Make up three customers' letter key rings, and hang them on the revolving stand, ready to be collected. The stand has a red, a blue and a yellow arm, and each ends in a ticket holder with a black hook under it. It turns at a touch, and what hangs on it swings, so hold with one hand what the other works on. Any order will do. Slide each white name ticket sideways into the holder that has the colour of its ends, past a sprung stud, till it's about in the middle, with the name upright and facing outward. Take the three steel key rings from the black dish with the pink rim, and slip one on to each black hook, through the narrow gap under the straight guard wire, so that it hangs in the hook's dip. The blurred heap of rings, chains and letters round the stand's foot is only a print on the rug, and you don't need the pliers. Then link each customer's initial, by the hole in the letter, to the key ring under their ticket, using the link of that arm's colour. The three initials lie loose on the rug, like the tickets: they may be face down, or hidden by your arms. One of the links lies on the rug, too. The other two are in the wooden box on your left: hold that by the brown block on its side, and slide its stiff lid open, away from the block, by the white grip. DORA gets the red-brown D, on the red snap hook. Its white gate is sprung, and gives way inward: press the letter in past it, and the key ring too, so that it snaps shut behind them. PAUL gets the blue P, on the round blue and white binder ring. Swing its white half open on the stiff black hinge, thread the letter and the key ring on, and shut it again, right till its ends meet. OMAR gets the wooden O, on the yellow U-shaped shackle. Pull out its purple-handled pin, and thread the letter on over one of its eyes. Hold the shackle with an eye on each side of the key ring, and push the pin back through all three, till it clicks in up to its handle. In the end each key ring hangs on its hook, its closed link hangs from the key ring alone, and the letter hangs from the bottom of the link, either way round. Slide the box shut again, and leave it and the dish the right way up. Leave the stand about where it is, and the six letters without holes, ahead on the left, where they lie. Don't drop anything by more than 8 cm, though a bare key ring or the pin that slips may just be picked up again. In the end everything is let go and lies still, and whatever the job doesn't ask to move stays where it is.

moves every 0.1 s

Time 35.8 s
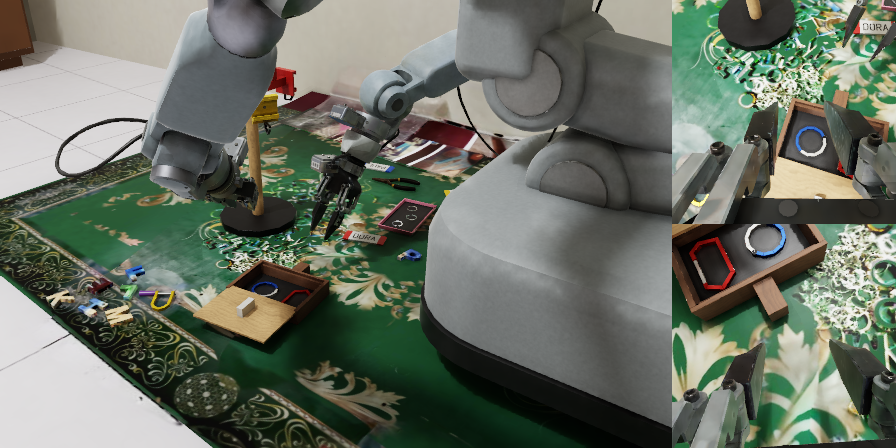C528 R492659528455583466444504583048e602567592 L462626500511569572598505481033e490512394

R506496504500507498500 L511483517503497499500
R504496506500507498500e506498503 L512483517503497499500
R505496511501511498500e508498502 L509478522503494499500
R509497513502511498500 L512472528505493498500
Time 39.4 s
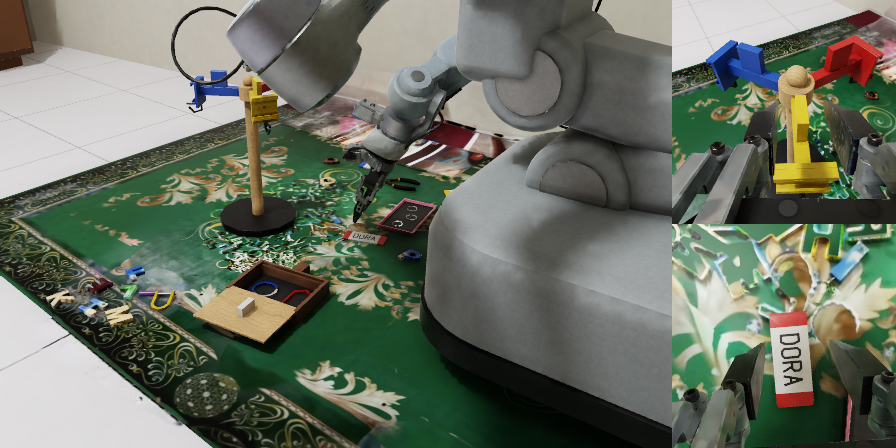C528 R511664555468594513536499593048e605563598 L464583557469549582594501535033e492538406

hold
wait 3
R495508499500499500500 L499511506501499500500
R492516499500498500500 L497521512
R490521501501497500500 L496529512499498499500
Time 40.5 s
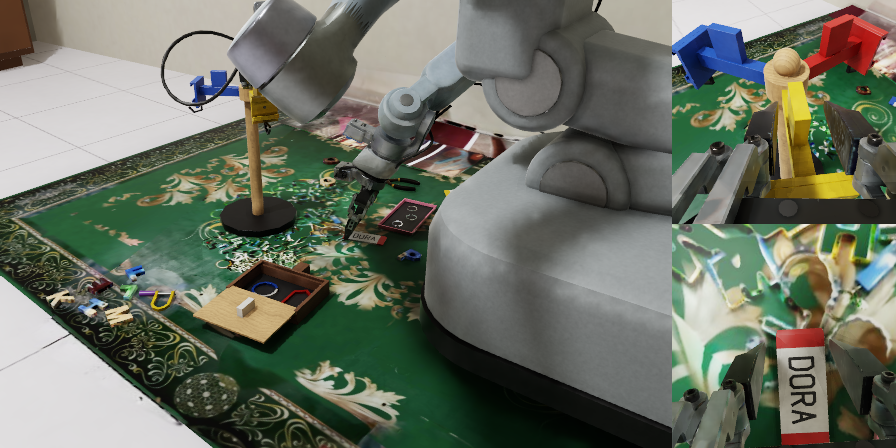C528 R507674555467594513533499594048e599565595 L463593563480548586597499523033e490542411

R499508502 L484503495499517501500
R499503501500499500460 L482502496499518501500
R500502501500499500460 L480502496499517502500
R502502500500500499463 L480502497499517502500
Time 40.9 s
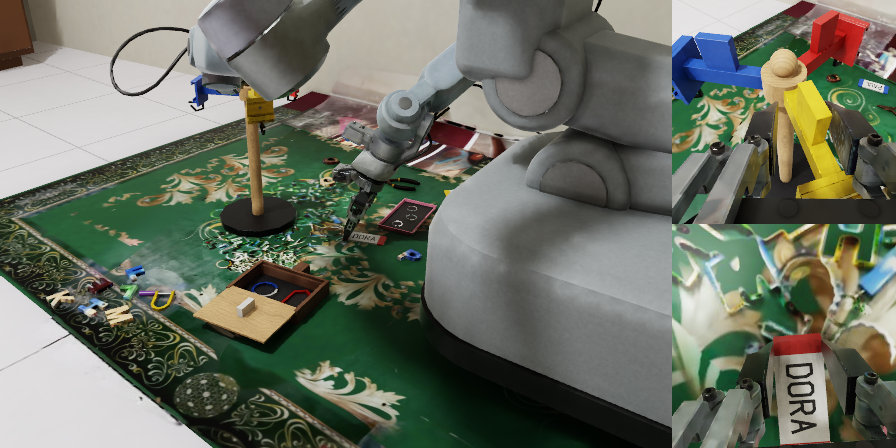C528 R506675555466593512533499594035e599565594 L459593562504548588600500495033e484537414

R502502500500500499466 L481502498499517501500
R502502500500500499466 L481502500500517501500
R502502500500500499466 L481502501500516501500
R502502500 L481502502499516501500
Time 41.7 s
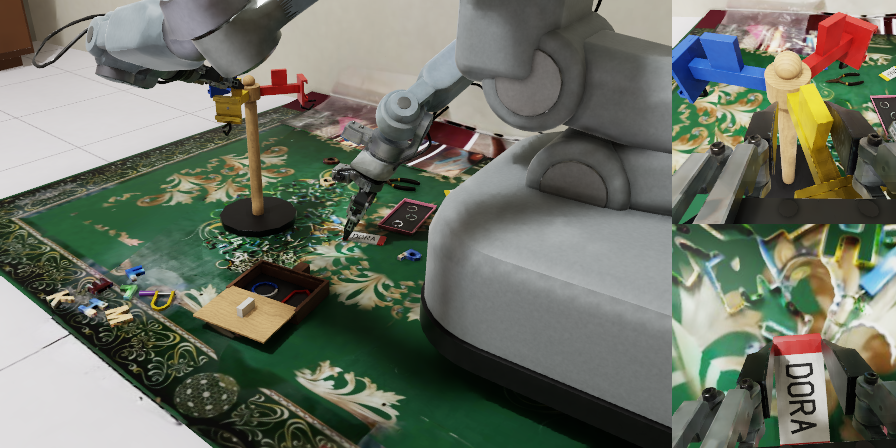C528 R506675555467594512533499594035e598564595 L451593563546548575585500447033e470538440

R502502500 L487502503499509501500
R502502501 L489502503499511501500
R502502500 L489502504499511500500
R502502500 L490501502500505500468
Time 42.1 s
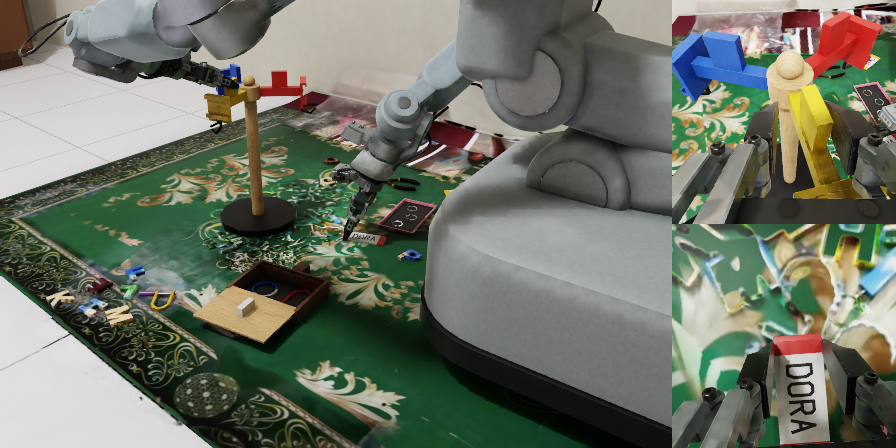C528 R506675555467594512533499594035e598564595 L449593565557548567576500435027e466537453

R502502501 L492502500500500500468e495493507
R502502501 L496502498499499500479e497494499
R502502500 L498502497499500501491
R502502500 L499502497499500501491
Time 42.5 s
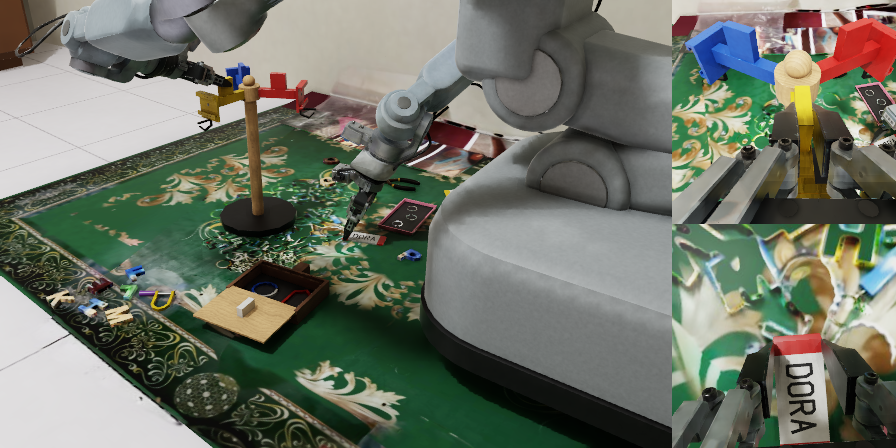C528 R506675555467594512533499594035e598564595 L448593566557548567576500435010e465535455

R502502501 L499502497500500501491
R502502500 L498502497
R502502500 L498502497
R502502500 L499502497
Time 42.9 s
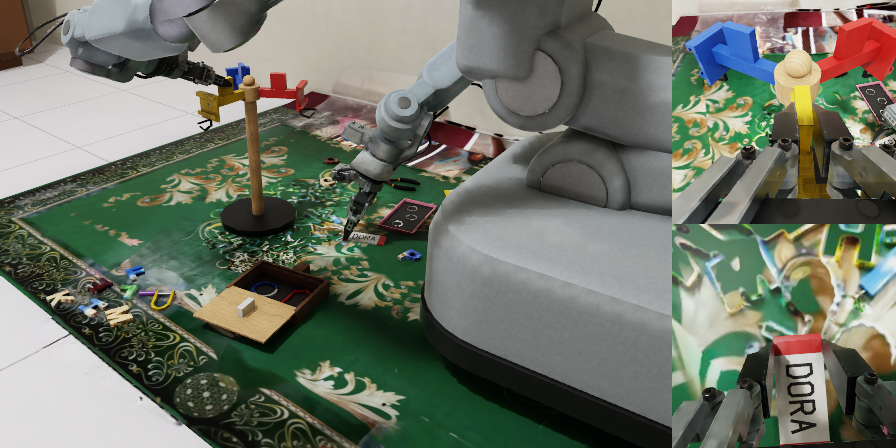C528 R506675555467594512533499594035e598564596 L448593566557548567576501435010e465535455

R502502500 L499502497
R502502500 L498502497
R502502501 L498502497
R502502501 L499502497
R502502500 L499502497
R502502500 L498502497
R502502500 L498502497
R502502501 L499502497
R502502501 L499502497
R502502500 L498502497
R502502500 L498502497
R502502501 L499502497
R502502500 L499502497
R502502500 L498502497
R502502501 L498502497
R502502500 L499502497
R502502500 L499502497
R502502500 L498502497
R502502500 L498502497
R502502501 L499502497
R502502501 L499502497
R502502500 L498502497
R503488500 L498502497
R504475500 L499502497
R498468497505496504490 L499502497
R492469496509492507490 L498502497
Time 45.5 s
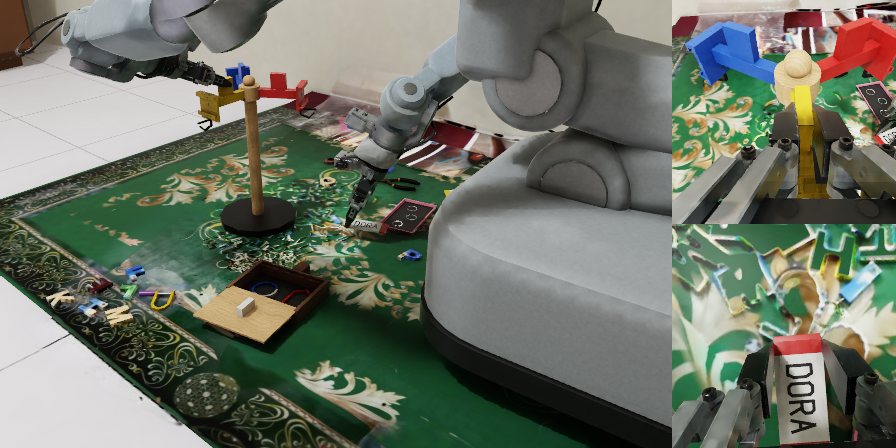C528 R506666555464592516530495595035e599563598 L448593566557548567576501435010e465535455

R494474492511489507490 L498502497
R493476494512488508490 L499502497
R493477493513487508490 L499502497
R494477493513488508490 L498502497
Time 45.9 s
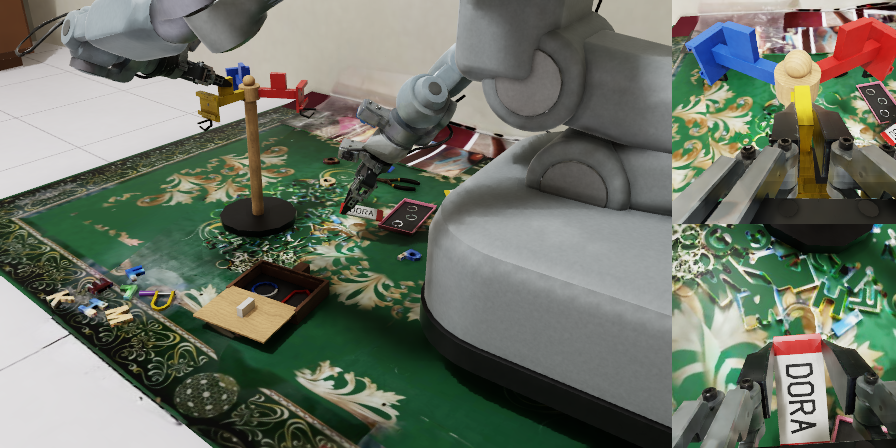C528 R503657554451583526515479597035e599562599 L448593566557548567576501435010e465535455

R493477492513488508490 L498502497
R492477492513488508490 L499502497
R492478492513488508490 L499502497
R492478492513488507490 L498502497
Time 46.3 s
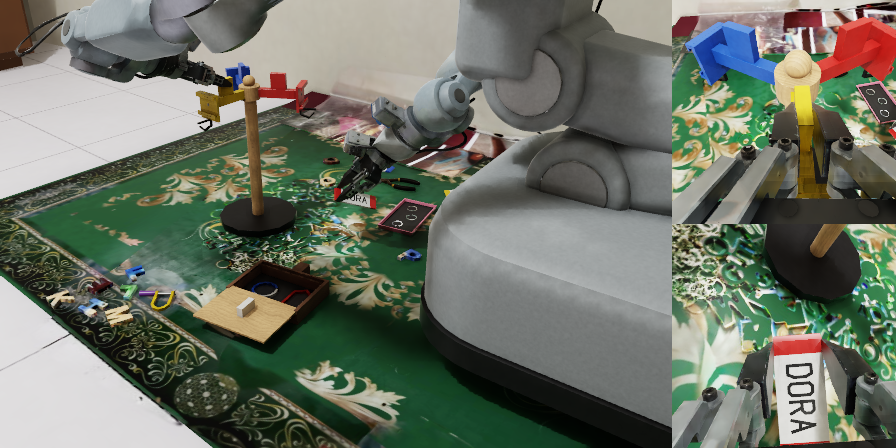C528 R500648552437571531503462592035e596561599 L448593566557548567576501435010e465535455

R492478492513487507490 L498502497
R490477493513488508490 L499502497
R491478493513488508490 L499502497
R491478492513488508490 L498502497
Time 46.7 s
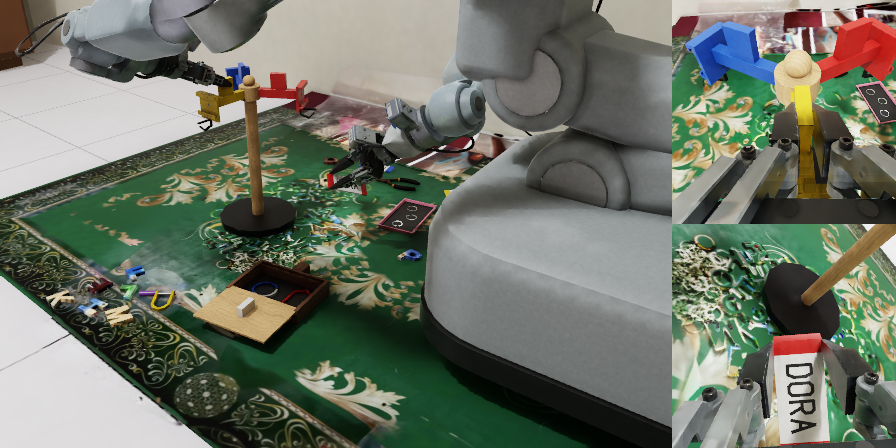C528 R497639549424557532492444583035e593560601 L448593566557548567576501435010e465535455

R491478493513488508490 L498502497
R490478493513488508490 L499502497
R490478493514488508490 L499502497
R490479493514488508490 L498502497
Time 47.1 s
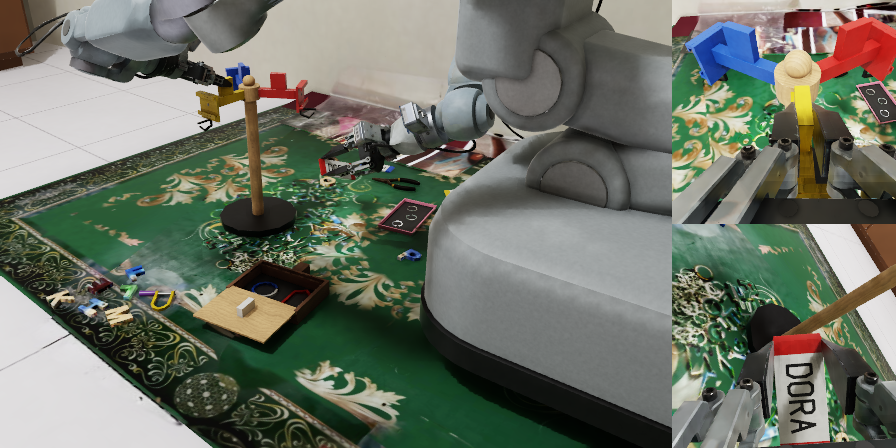C528 R493630546413542527487428569035e589558603 L448593566557548567576501435010e465535455

R490479493514488508490 L498502497
R490479494514488508490 L499502497
R490479494514488508490e493492507 L499502497
R490479494514488508490e494492507 L498502497
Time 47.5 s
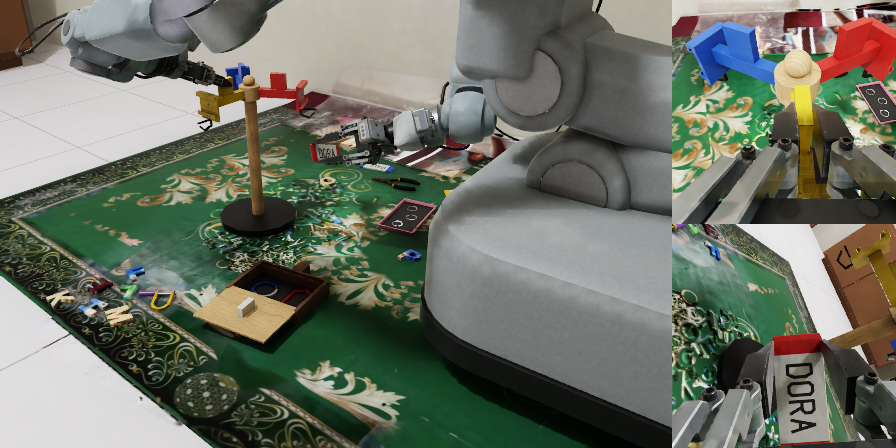C528 R489621543405527518485415550035e584554605 L448593566557548567576501435010e465535455

R491480495513489508490 L498502497
R490479495513489508490 L499502497
R489479495514488508490 L499502497
R489479493514488508490 L498502497
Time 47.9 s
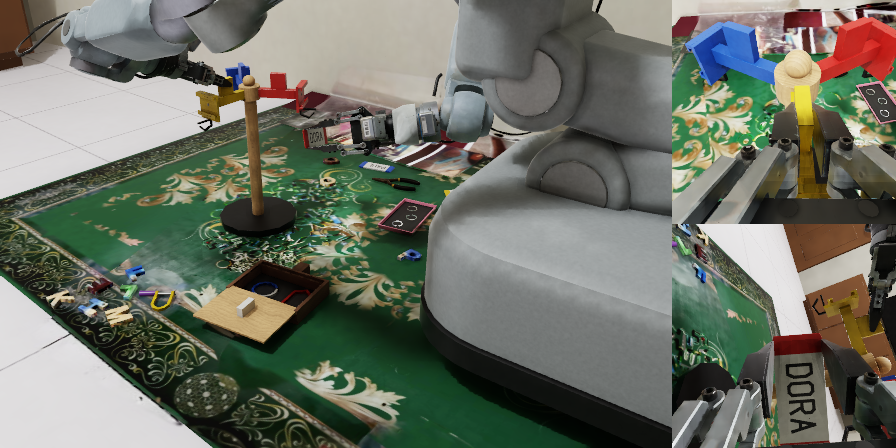C528 R485612540401513505489406531035e580549609 L448593566557548567576501435010e465535455

R490479494514488508490e489485509 L498502497
R490479493514488508490e490484509 L499502497
R490480497514489508490 L499502497
R490479495514488509490 L498502497
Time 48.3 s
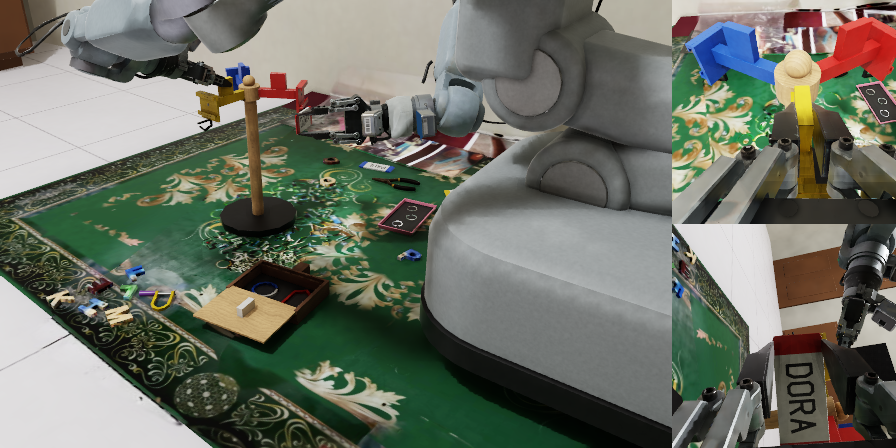C528 R481604537401502490497401511035e575543612 L448593566557548567576501435010e465535455

R491486500509492506490 L498502497
R493494506504497502490 L499502497
R495497506502499501490 L499502497
R495497506 L498502497
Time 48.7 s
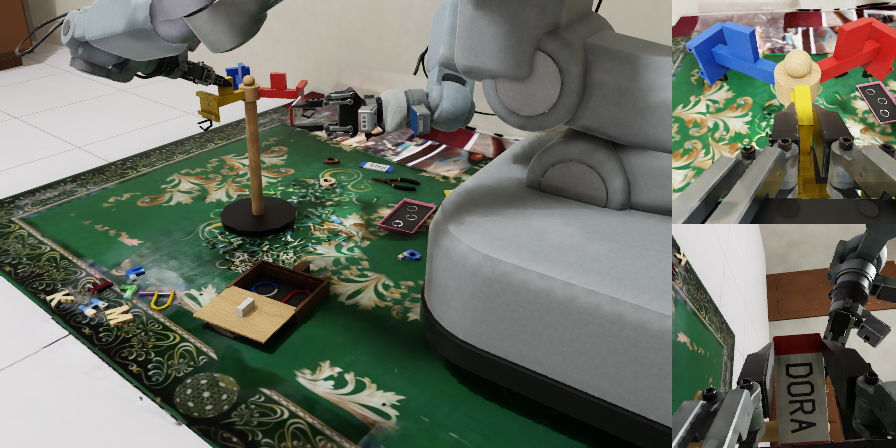C528 R479601539401499485500400504035e572538614 L448593566557548567576501435010e465535455

R495497506501498501490e505497504 L498502497
R495497506502498501490e505496505 L499502497
R495497507 L499502497
R497496502 L498502497
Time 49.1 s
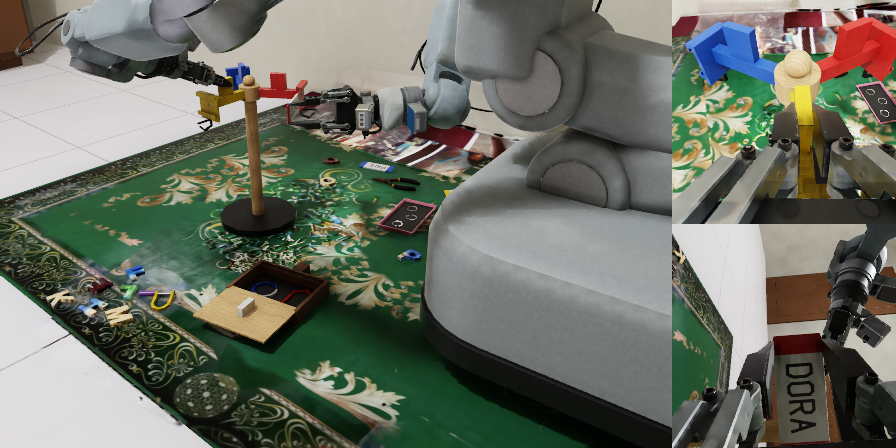C528 R478601541401499483501400502035e573537616 L448593566557548567576501435010e465535454

R498497501 L498502497
R499498500 L499502497
R499498500 L499502497
R499498500 L498502497
R499498500 L498502497
R499498500 L499502497
L499502497
L498502497
L498502497
L499502497
L499502497
L498502497
L498502497
L499502497
L499502497
L498502497
L498502497
L499502497
L499502497
L498502497
L498502497
L499502497
L499502497
L498502497
R501501502 L498502497
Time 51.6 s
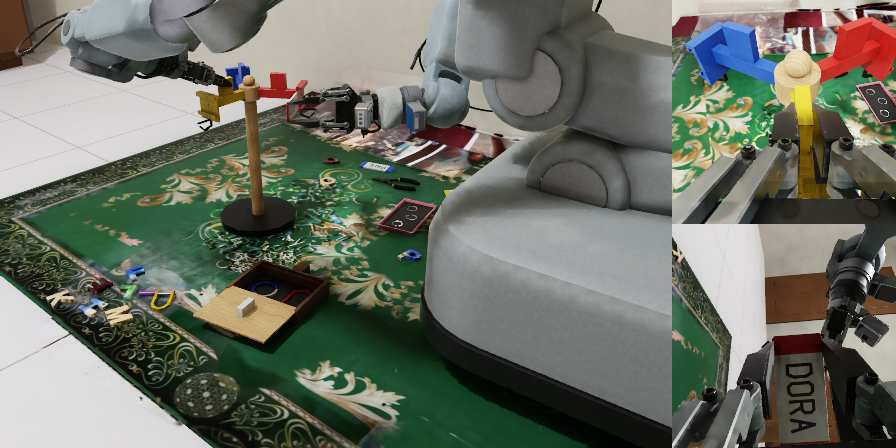C528 R477600541401499483501400503035e573536616 L448593566557548567576501435010e465535454

R501501504 L499502497
R502501506 L499502497
R502501507 L498502497
R502501506 L498502497
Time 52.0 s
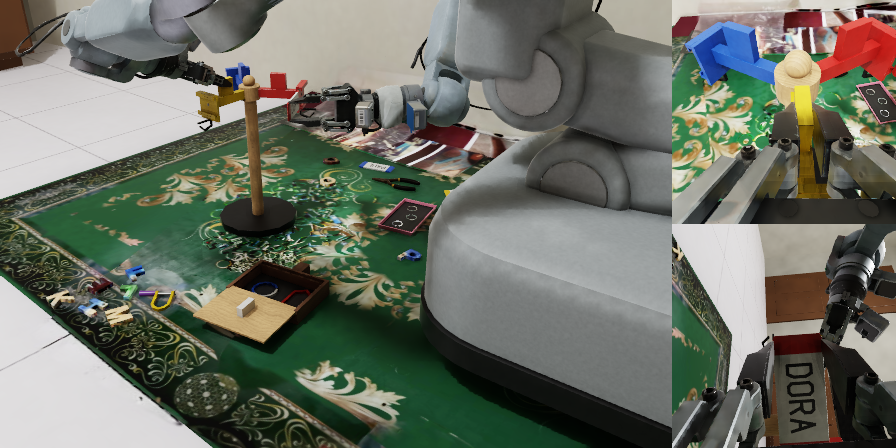C528 R478600543401499483501400503035e574536617 L448593566557548567576501435010e465535454

R502500506 L499502497
R502500507 L499502497
R502501507 L498502497
R501501503 L498502497
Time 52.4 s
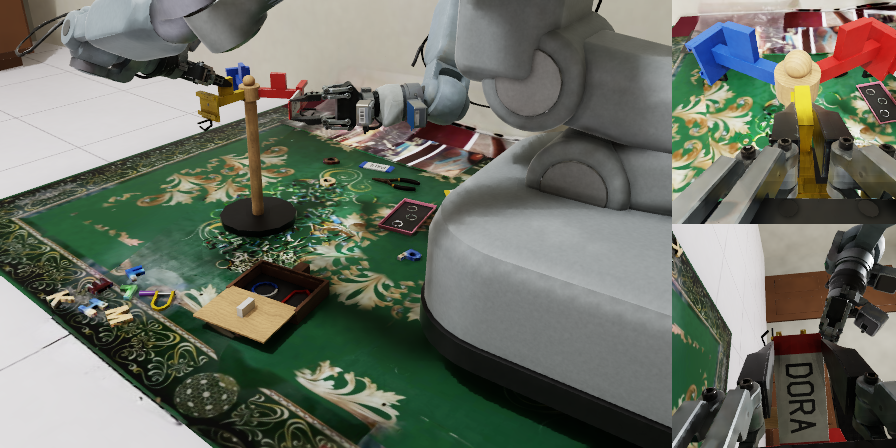C528 R478600546401499483501400503035e575535618 L448593566557548567576501435010e465535454

L499502497
L499502497
L498502497
L498502497
L499502497
L499502497
L498502497
L498502497
L499502497
L499502497
L498502497
L498502497
L499502497
L499502497
L498502497
L498502497
L499502497
L499502497
L498502497
L498502497
L499502497
L499502497
L498502497
L498502497
R502500508 L499502497
R504500516 L499502497
R504500521501500500490 L498502497
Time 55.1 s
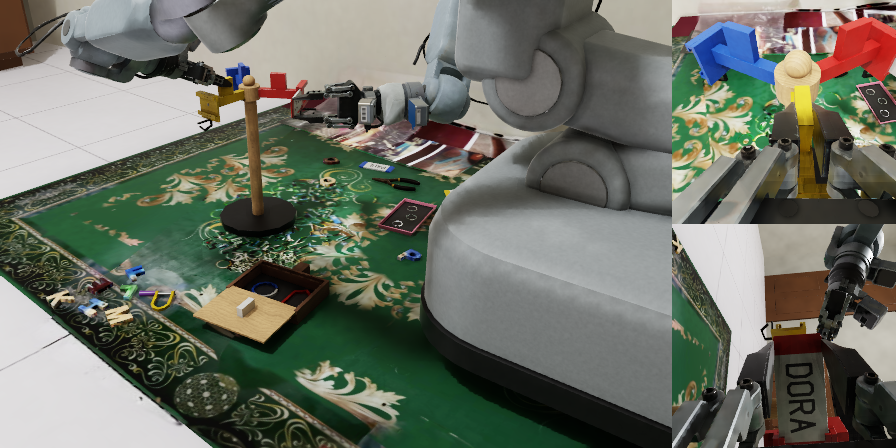C528 R479600549402498483501400503035e576533619 L448593566557548567576501435010e465535454

R503500521 L498502497
R502500513 L499502497
R502500513 L499502497
R502500512e511498505 L498502497
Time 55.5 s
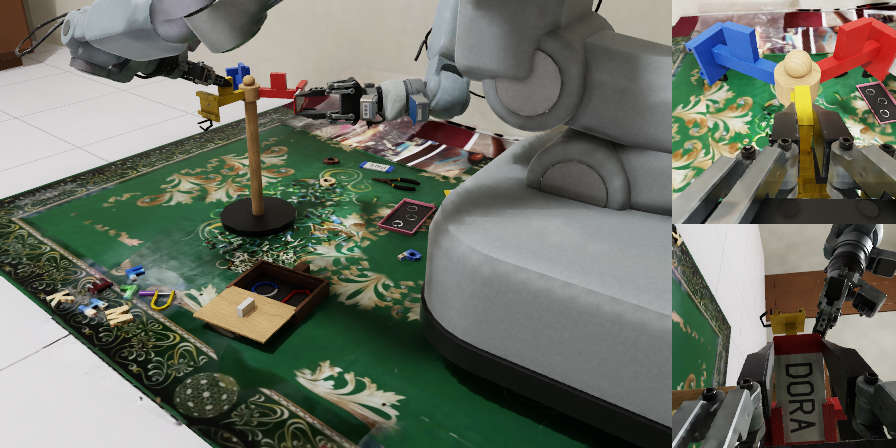C528 R480600554402498482501400502035e578531621 L448593566557548567576501435010e465535454

R502501514e512498505 L498502497
R501501510 L498502497
R501500509 L498502497
R501500509 L498502497
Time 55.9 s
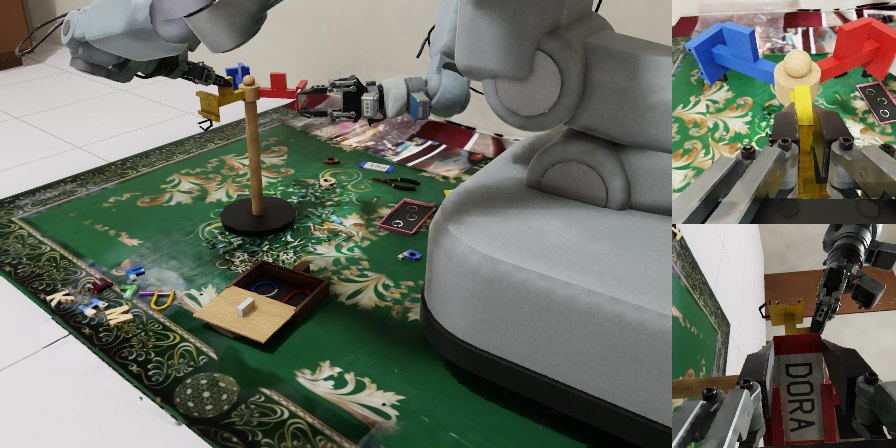C528 R481600558402498483501400502035e581530623 L448593566557548567576501435010e465535454

R501501510 L499502497
R501501509 L499502497
R501501510 L498502497
R501501509 L498502497
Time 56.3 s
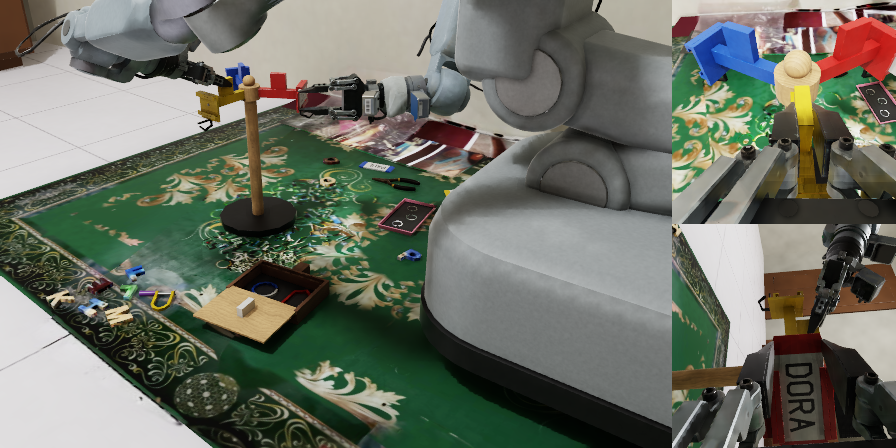C528 R481601560402498483501400502035e582529624 L448593566557548567576501435010e465535454

R501501504 L499502497
R500500502 L499502497
R500500502 L498502497
R500501502 L498502497
L499502497
L499502497
L498502497
L498502497
L499502497
L499502497
R500500501501500500516 L498502497499500500523
R500500501501500500516 L498502497499500500523
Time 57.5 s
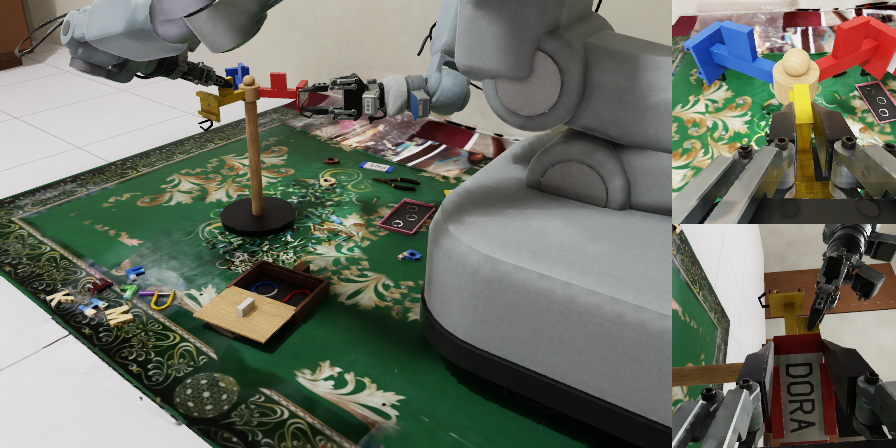C528 R482601561402498483501400502040e582529624 L447593565557548567576501435019e465535455

R500500500500500500514 L498501498499500500519
R500499499500500501505 L499500500500500500506
hold
R500499498
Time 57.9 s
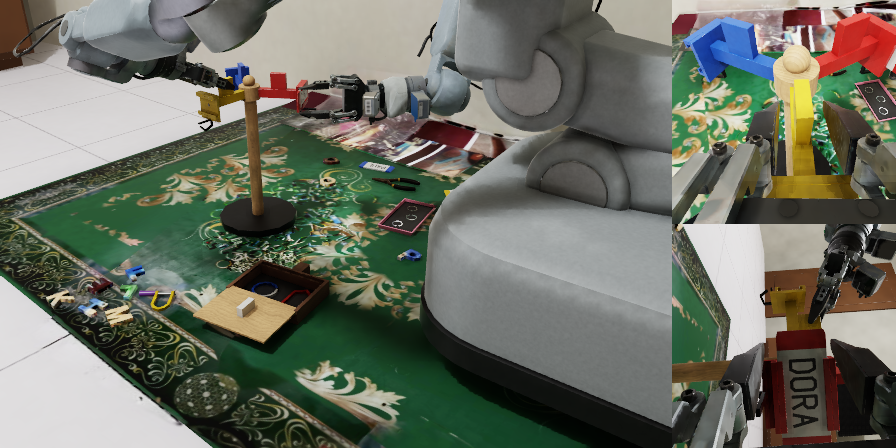C528 R482601562401499483501400501050e583529624 L447593565557549566576501435032e465535455

R499498497
R510499491499500500508
R520500484498501500508
R523506492492506500506
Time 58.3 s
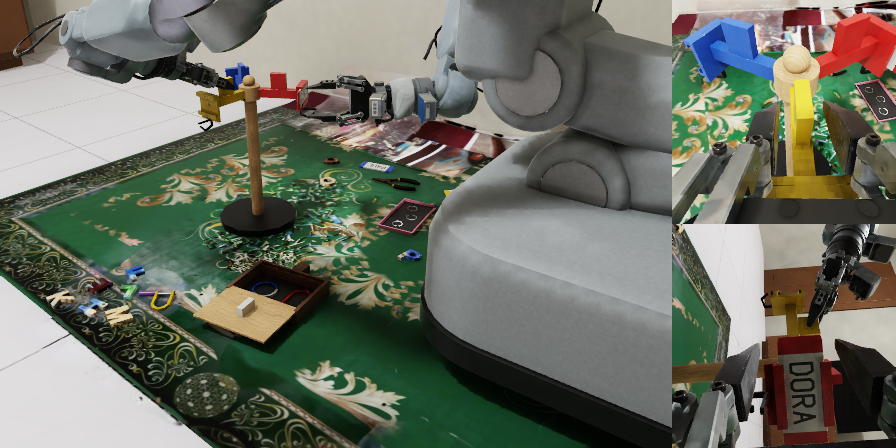C528 R486602560401498486502400503056e585531623 L447593565557549566576501435032e465535455

R521512505487511500500
R517514515485513500500e534528489 Le495491498
R516515517486513499500e536526488 Le494490498
R513514521486514499500 L499502497
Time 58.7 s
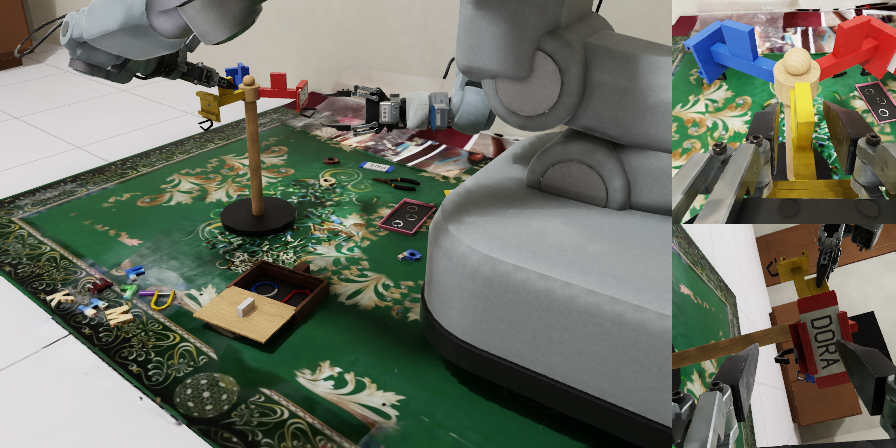C528 R492607565400498501502402520057e595540619 L447593565557548567576501435032e464533455

R511513521485514500500
R508513522486513500500 L498500501
R507514523486513500500e526518486 L496500504500501500500
R505513525486514500500e528517485 L495501506e495492515
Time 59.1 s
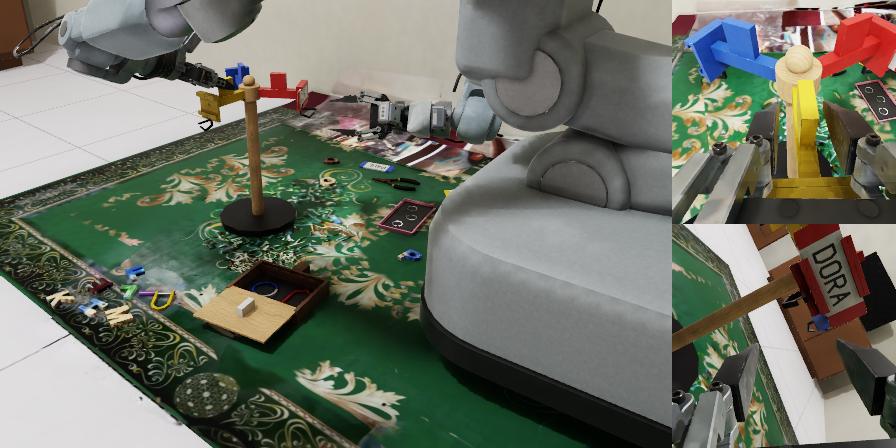C528 R496614576403502523508409541057e604547614 L447593566558548566575501434032e464532456

R505514527486515500500 L494501506e494491515
R503513525486514500500 L495503501
R502512524486513500500 L498501500
R501511525486513501500e517510488
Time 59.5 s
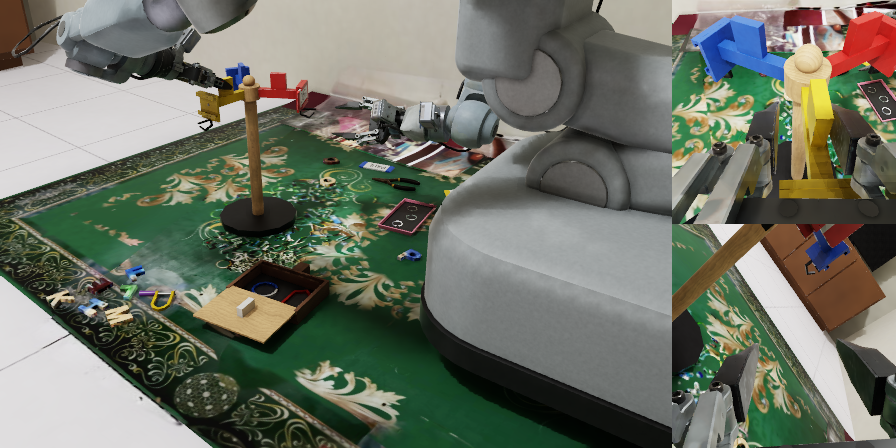C528 R498620587409509541517419556057e610552610 L445594567557548566575500434032e463530459

R500511525486513501500e518511486
R501513527486514500500 Le496493503
R500512527486514500500 Le496491503
R498511525486514500500 L499502498
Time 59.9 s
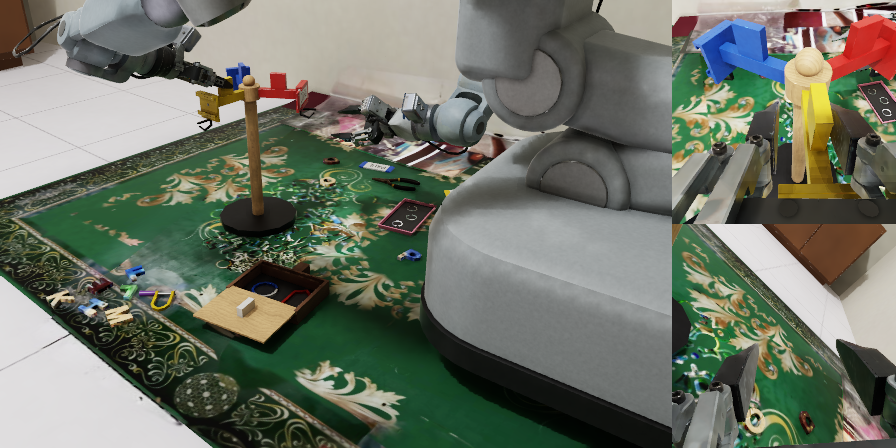C528 R499626599419520555529431567057e614555606 L446594567558548566575500434032e462529459

R497511524486513500500 L499501498
R496510524486513501500e507507490
R497510524486513501500e508508490
R499512525486514500500
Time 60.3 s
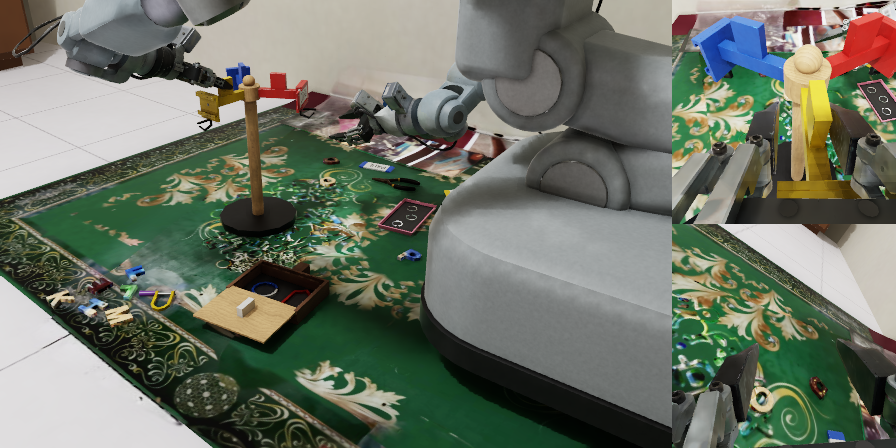C528 R499632609431533564541445573057e615557604 L446594567558548566575500434032e461528459

R497511526486514500500 Le497493503
R495511526486513501500 Le496492503
R495510526487513501500 L500502498
R495510527487514500500
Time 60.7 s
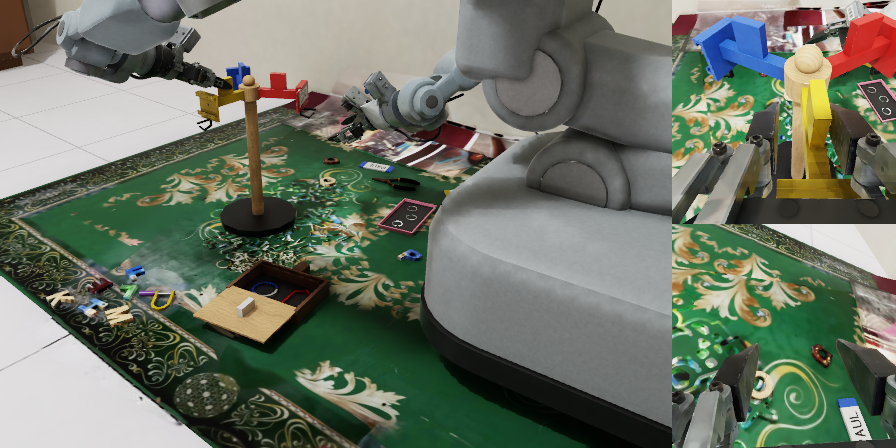C528 R499639619444548568555460573057e614558603 L445594567557548566575500434032e461526459

R494510526487514500500
R494510527487513501500
R495511528487513501500
R496512528487514500500 Le497494504
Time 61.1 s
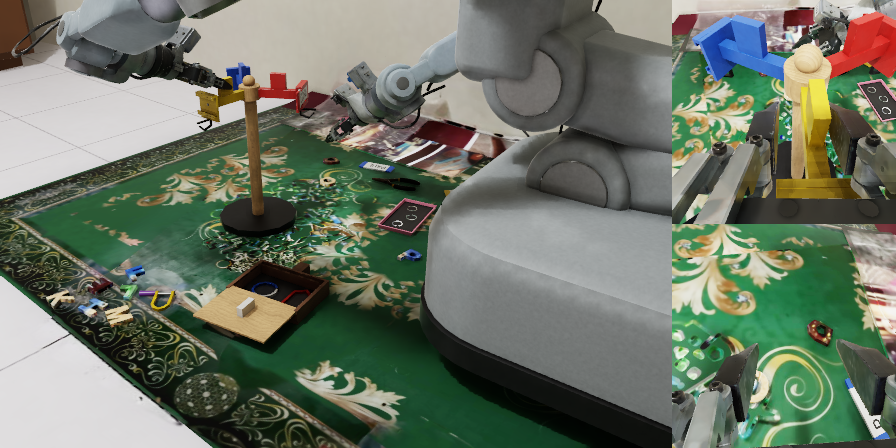C528 R498645630458562567569474568057e610559602 L445594567557548566575500434032e461526459

R495512527487514500500 Le497493504
R494512527487513500500 L500502499
R495512527487513500500
R496513527487514500500
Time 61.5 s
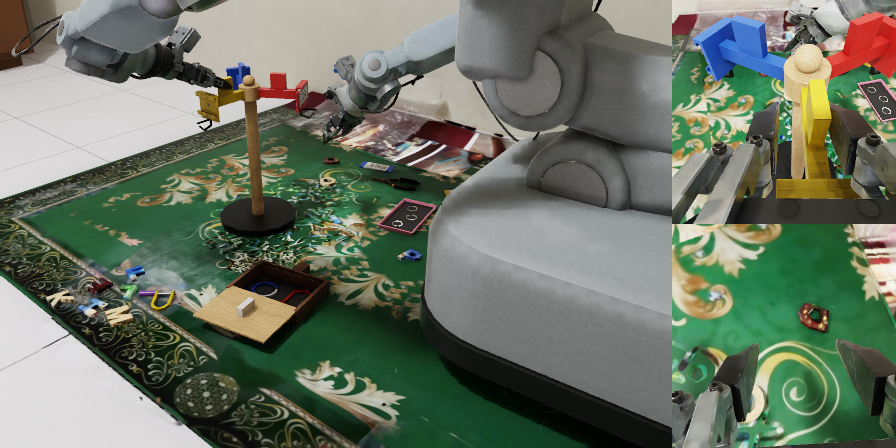C528 R498652639471575560581486557057e605560602 L445594567557548566575500434032e460524459

R497514526487514500500
R497507517492508500500
R498507516494507500500
R498511513491508500500 Le498494504
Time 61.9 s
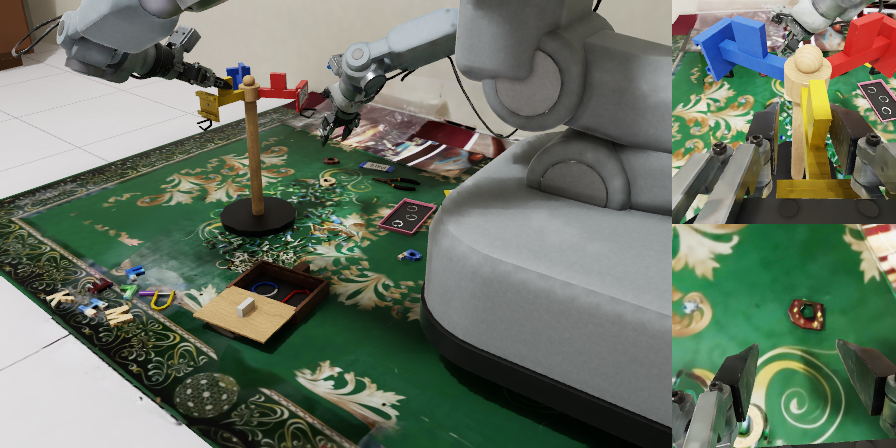C528 R498657646479583552588493547057e599560601 L445594567557548566575500434032e460524459

R498510516492509500500 Le497493504
R498503511496505500500 L500502498
R497504506496503500500 L500501498
R497505505496504500500
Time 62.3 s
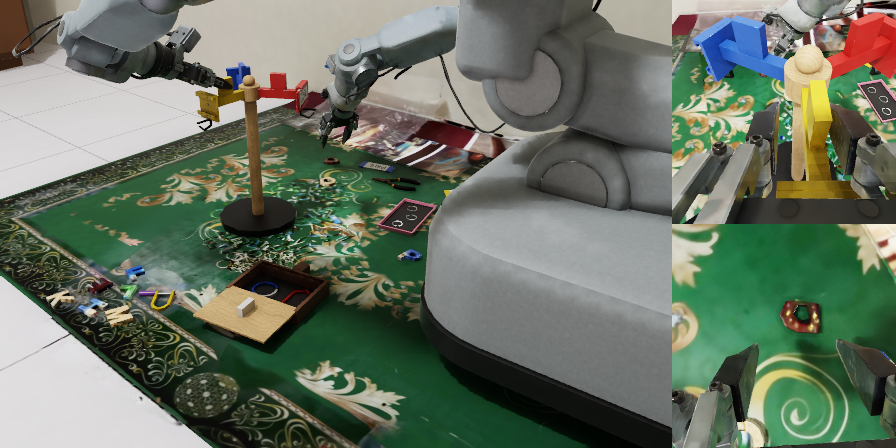C528 R498660650483587547591496541057e595560601 L445594567557548566575500434032e459522460

R498504508496505500500
R498504506496504500500
R498503506497503500500
R497503505497503501500 Le498495504
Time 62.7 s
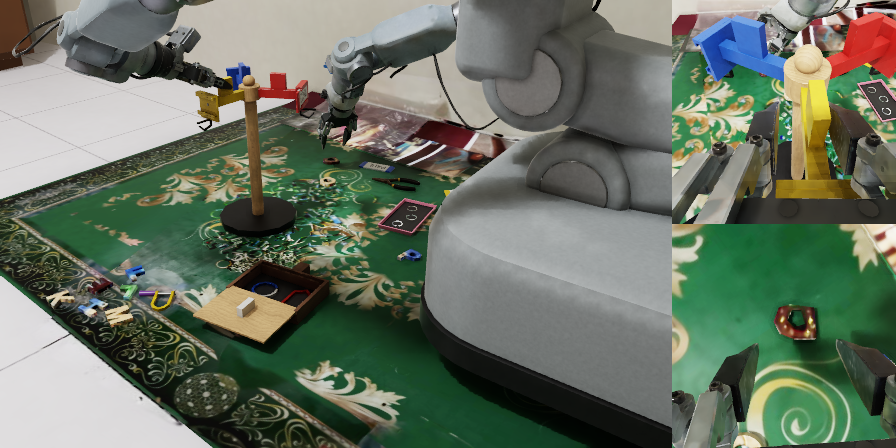C528 R498662653486589543593497536057e592560601 L445594567557548566575500434032e459522460

R497504505496503501500 Le498495505
R498502504497502500500 L500502499
R498499502
R497498499
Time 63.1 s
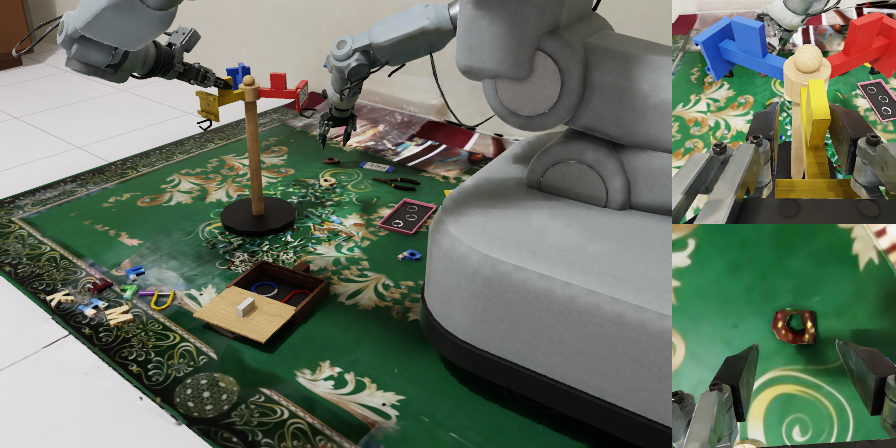C528 R498663654487590541594498533057e590559601 L445594567558548566575500434032e459521460

R497499498
R497499498
R497499498
R497498499
R497498499
R498499499
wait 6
R499507504
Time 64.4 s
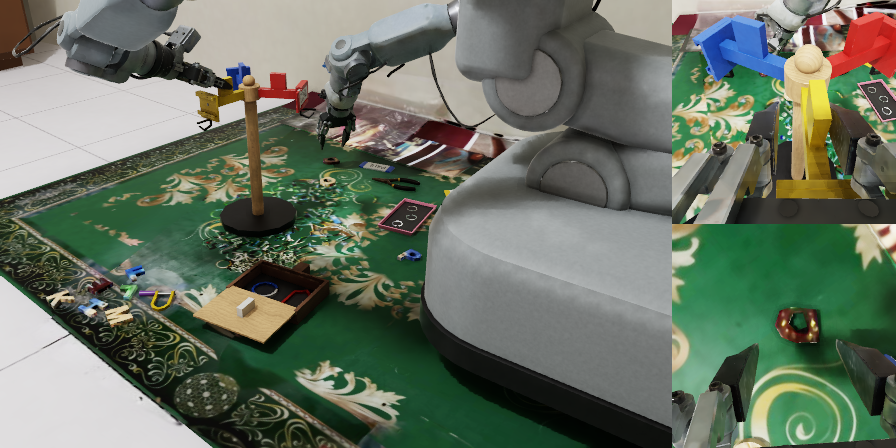C528 R497663654487590541594499534057e589559601 L445594567557548566575500434032e459521460

R497515509
R498520511500501500500 L497487497
R500521512 L495475494
R501518509 L499476482498500502484
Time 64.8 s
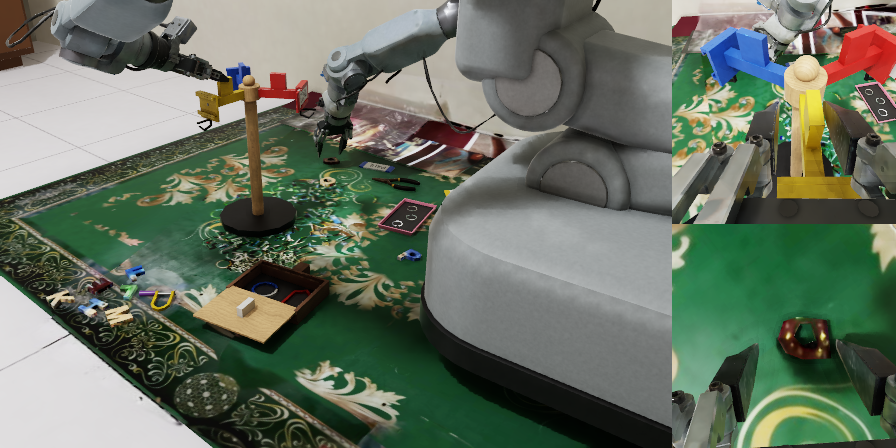C528 R495671658486590541594500533057e583559599 L444589565557549566576500435030e458518456

R502514507 L508485472496500504484
R501509504 L511492474496500503488
R501505503 L515500476496500503500
R500503502 L516508473495500504500
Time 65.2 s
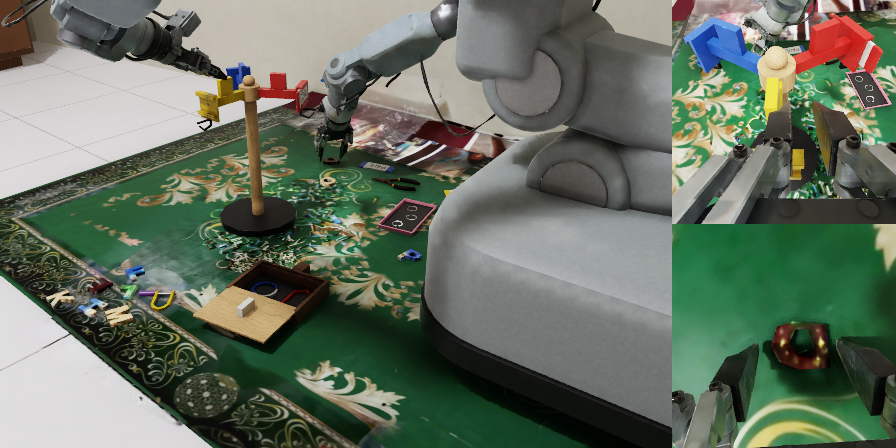C528 R496674659487590541594499533057e579559598 L447587554553556563577500436016e458512443

R499503501 L517512466494499504500
R499503501 L513507479496500502500
R500501501501501500460 L513511481496500502500e504492484
R500500501501501500460 L512517478495499504500
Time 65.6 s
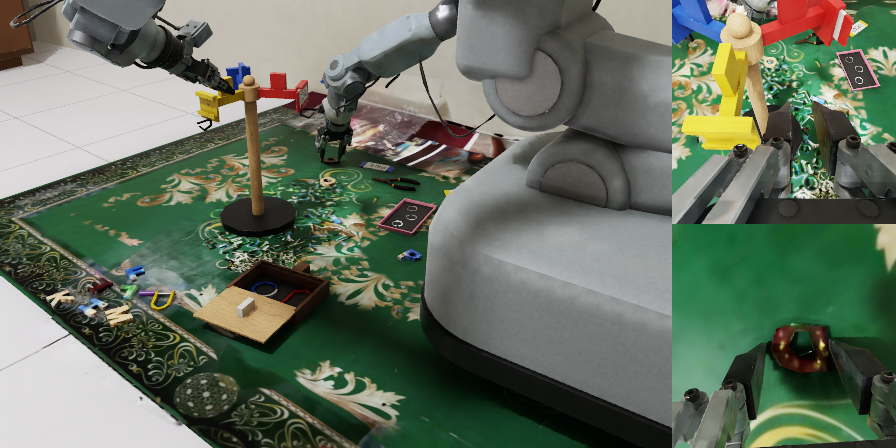C528 R496675659487590541595499532044e578559598 L451592544549563560578499437016e460509433

R500500500500500500460 L513523470494499504500
R500500500500500500461 L511514481496500502500
R500500500500500500461 L511516482496500502500
R500500500500500500461 L510521478495499504500
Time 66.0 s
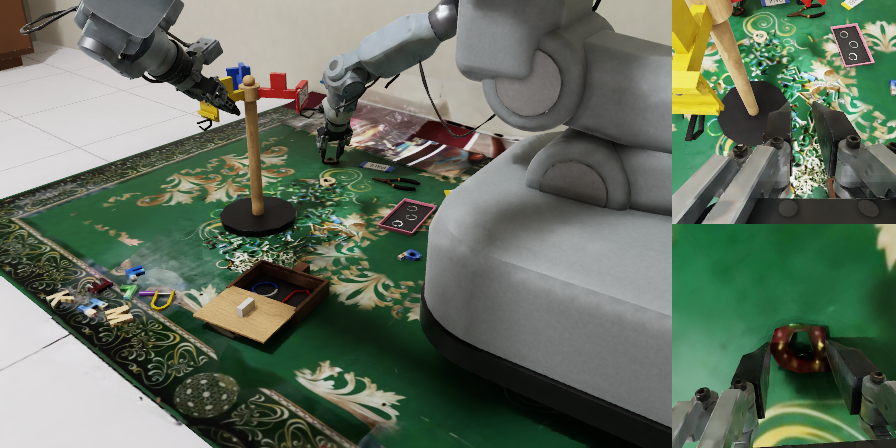C528 R496675659487590541595499532040e578559597 L455599536545569557579499438016e462507427

L513526472494498504500
L512518482496499502500
L512518483496499502500
L510523480495499503500
